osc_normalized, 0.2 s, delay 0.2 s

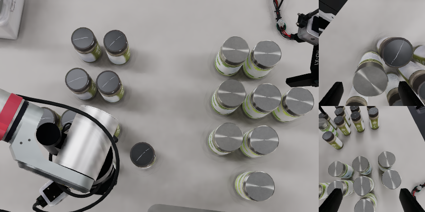R 428 -227 246, -1 64 -77, 98 -14 -13, 87. L 175 153 139, -10 9 -99, 70 72 0, 84. Camera 170 14 967, 18 2 -98, 12 -99 0

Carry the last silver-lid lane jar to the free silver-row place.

[0.000, 0.000, 0.000, 0.000, 0.000, 0.000, -1.00, 0.000, -0.001, -0.070, 0.000, 0.000, 0.000, -0.94]
